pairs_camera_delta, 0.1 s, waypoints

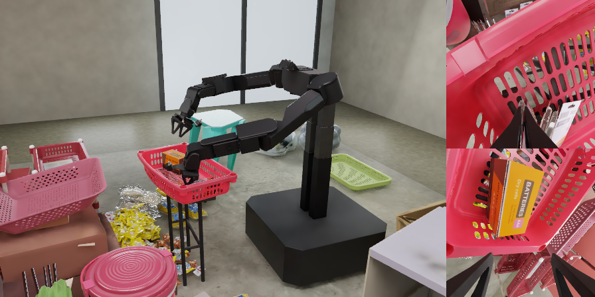R -233 -77 2039, -41 91 -3, -41 -21 -89, 69. L -155 156 1731, -20 83 53, -14 -56 82, 3. Camera 797, 0 -94 -34

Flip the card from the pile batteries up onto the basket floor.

R: position x=+0 y=+0 z=+0 rotation rx=+0.0 ry=+0.3 rz=+0.0 grip=+1 | L: position x=-1 y=-3 z=-7 rotation rx=+0.0 ry=-0.3 rz=-0.3 grip=-3
